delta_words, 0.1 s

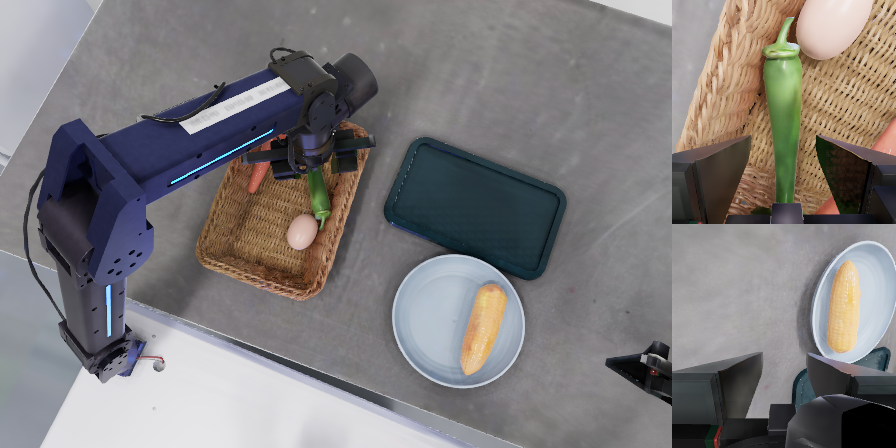R 363 660 -26, -48 86 18, -80 -52 30, 34. L -36 714 262, 0 100 -1, -99 -1 -15, 46. Camera 776, -1 97 24, 100 1 0

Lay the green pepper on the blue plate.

R right 0 close 1 L right 1 down 14 away 1 tipaway 0 close 1
